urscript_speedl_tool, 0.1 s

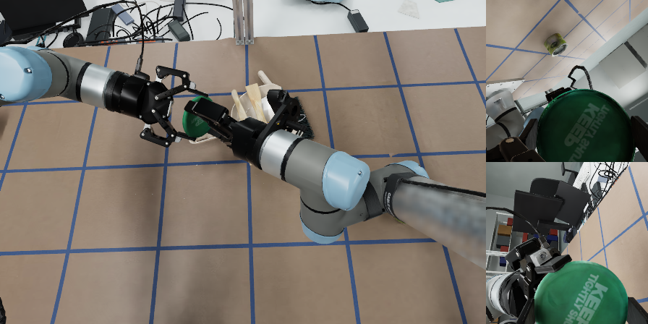R -109 515 329, -78 29 56, 33 94 -2, 83. L -105 519 330, 94 27 -20, 33 -57 75, 84. Camera 824, -4 91 41, 100 5 0

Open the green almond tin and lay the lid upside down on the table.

speedl(in_tool([0.000, 0.000, 0.000, 0.00, 0.00, 0.00]), a=5) # right
rq_move(117) # right
speedl(in_tool([0.000, 0.000, 0.000, 0.00, 0.00, 0.00]), a=5) # left
rq_move(127) # left
